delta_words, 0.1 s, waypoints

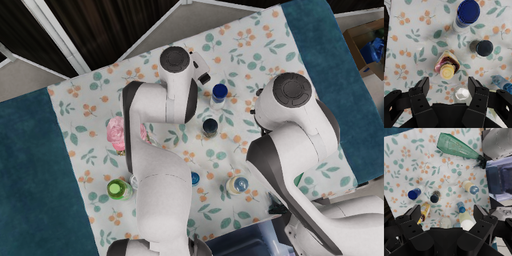R 184 1117 216, 0 100 0, 11 0 -99, 85. L -28 1333 348, 1 100 1, 57 0 -82, 62. Camera 1591, 1 98 18, 100 -1 0

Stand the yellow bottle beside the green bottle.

R right 0 tipaway 0 close 1 L right 1 down 12 near 4 ccw 1 open 1
